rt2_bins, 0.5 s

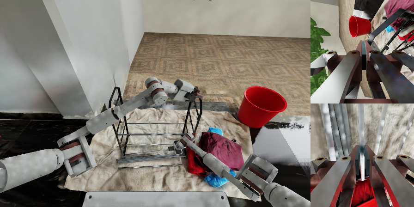R 643 -141 44, 41 -3 -91, 91 11 40, 8. L 654 -214 560, 40 -73 -55, -26 49 -83, 0. Base. Camera 113 1 1051, 71 0 -71, 0 -100 0

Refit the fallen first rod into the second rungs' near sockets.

0 130 129 140 120 128 130 255 128 128 128 128 128 128 255 128 128 128
